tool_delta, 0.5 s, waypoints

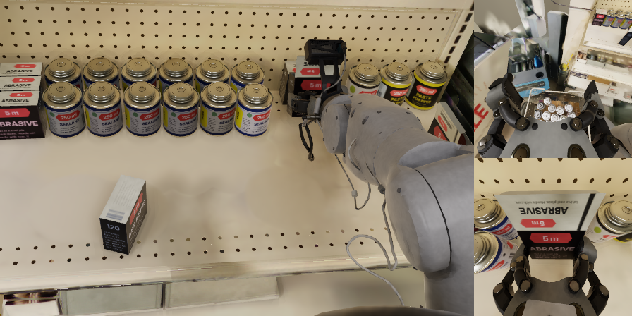R 211 649 809, -13 47 87, 99 1 14, 89. L -359 525 -109, -46 27 85, 88 0 48, 121. Camera 706, 7 72 69, 100 -9 0

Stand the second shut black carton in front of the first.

R490500516500528500459
